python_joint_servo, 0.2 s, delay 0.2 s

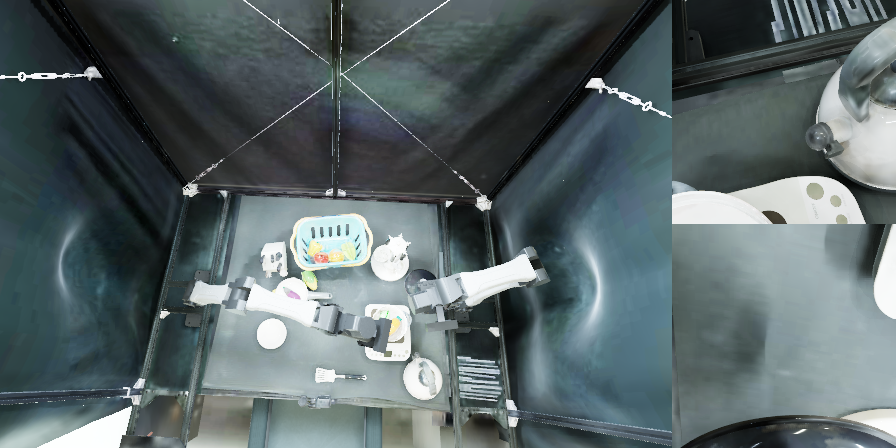R joints 13 59 51 -83 12 -82, 39 -320 132, 20 3 -98, -15 99 0, 23. L joints -11 140 131 -27 -3 5, -133 -172 126, -13 -80 -59, -97 23 -11, 32. Camera -268 -30 1331, 39 1 -92, 2 -100 0
right.servo_j([0.235, 1.032, 0.882, -1.449, 0.201, -1.434])
right.gripper.move(0.023)
left.servo_j([-0.197, 2.444, 2.291, -0.471, -0.058, 0.090])
left.gripper.move(0.032)

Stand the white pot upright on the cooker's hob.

right.gripper.move(0.000)
left.servo_j([-0.200, 2.084, 1.829, -0.296, -0.077, 0.004])
left.gripper.move(0.031)
